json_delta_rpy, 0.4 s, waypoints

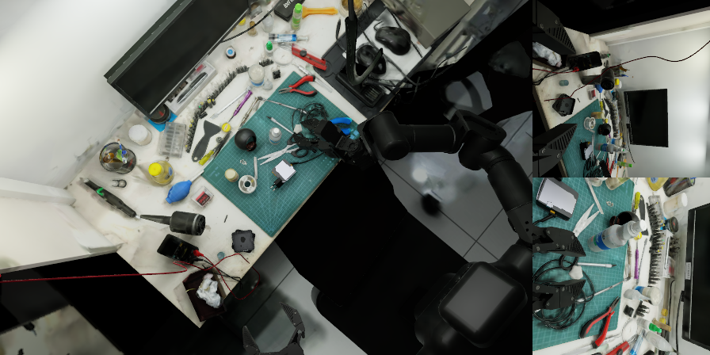R 618 -134 57, 69 11 -72, 16 -99 -1, 41. L 375 342 211, 93 -25 -27, -27 -96 -3, 108. Camera 513 160 1434, 7 -8 -99, -75 -66 0

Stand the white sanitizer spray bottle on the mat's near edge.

{"right": {"position": {"x": -5.8, "y": 33.4, "z": 29.5}, "rotation": {"roll": 0.6, "pitch": -2.4, "yaw": 2.8}, "grip": 0.39}}
